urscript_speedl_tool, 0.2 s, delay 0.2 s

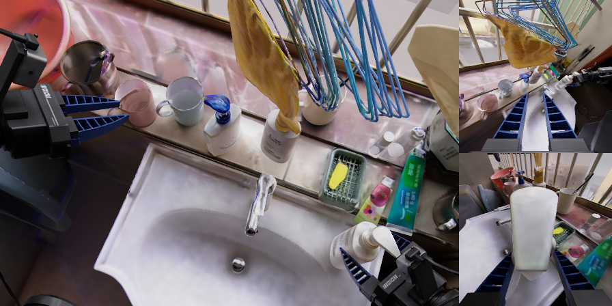R 246 746 83, -53 47 70, 81 2 59, 67. L -166 506 239, 82 47 33, 51 -34 -79, 31. Camera 859, 0 94 33, 100 0 0

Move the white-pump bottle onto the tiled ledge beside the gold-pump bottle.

speedl(in_tool([-0.008, 0.000, 0.005, 0.00, -0.01, 0.01]), a=5) # right
rq_move(187) # right
speedl(in_tool([0.000, 0.000, 0.000, 0.00, 0.00, 0.00]), a=5) # left
rq_move(175) # left
